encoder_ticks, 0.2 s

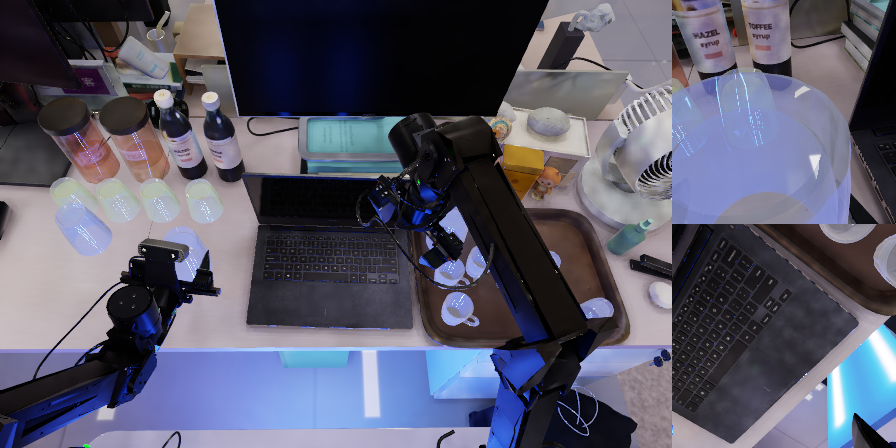R joints 20 111 122 -95 -3 73, 344 -160 213, 5 6 -100, -79 -61 -8, 84. L joints -16 79 18 49 -7 2, 367 220 114, 95 -15 -27, -17 -98 -4, 69. Camera -4 -29 847, 51 -3 -86, -1 -100 2
2280,3316,3440,967,2018,2883,84,1870,2951,2252,2601,1967,2074,69

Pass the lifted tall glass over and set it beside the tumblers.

2222,3315,3431,963,2007,2813,85,1919,2990,2286,2606,1939,2058,27
